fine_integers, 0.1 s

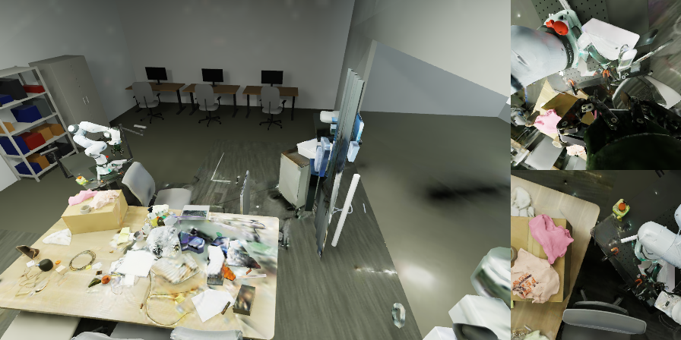R -162 125 439, 23 4 -97, -94 27 -21, 58. Camera 523 3082 1971, -60 -56 -57, -68 73 0
-16197,12506,43858,-17771,23283,-1654,5764

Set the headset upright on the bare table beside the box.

-18824,9740,42699,-16373,23512,-2076,5842
